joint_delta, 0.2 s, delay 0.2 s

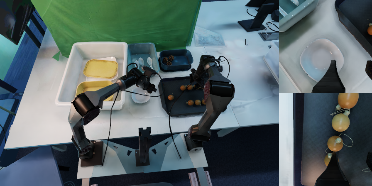R joints -14 102 -74 2 66 64, 331 -377 88, -2 0 -100, -98 -20 1, 51. L joints -53 107 -91 3 54 -15, 289 -65 151, 28 -30 -91, -64 -77 6, 51. Camera -179 15 893, 51 -3 -86, -7 -100 -1

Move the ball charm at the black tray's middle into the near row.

R622448577500479624508 L654325626485584488501
